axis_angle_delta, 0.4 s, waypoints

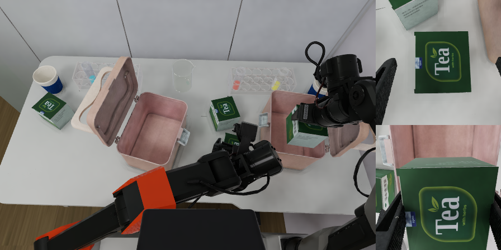R 315 -316 201, 33 -4 -94, -14 -99 -1, 69. L 271 -142 118, 74 -20 -65, -26 -96 -1, 100. Camera 2 9 776, 46 -1 -89, 1 -100 2

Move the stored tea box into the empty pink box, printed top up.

right position: -0.1 -0.1 -7.6; rotation: -0.67 -0.20 -0.71 0.8; gripper: 6.6
left position: 0.2 0.2 -3.2; rotation: 0.39 -0.92 0.00 0.3; gripper: 10.1
